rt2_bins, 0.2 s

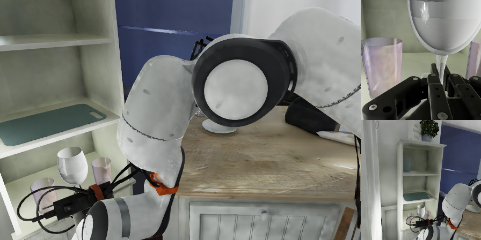R 713 250 4, 97 -23 -1, -23 -97 2, 10. Camera 87 479 496, 61 -68 -40, -74 -67 0

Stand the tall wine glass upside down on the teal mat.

0 113 132 130 133 127 128 255
